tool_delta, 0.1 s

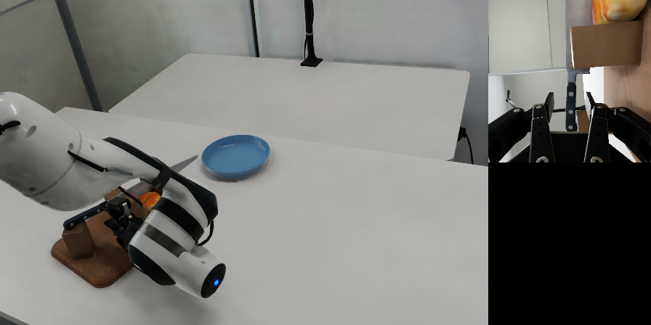R -387 634 788, -74 2 67, -5 100 -8, 46. Camera 738, -7 56 83, 99 12 0

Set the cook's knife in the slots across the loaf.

R496456485484501501501
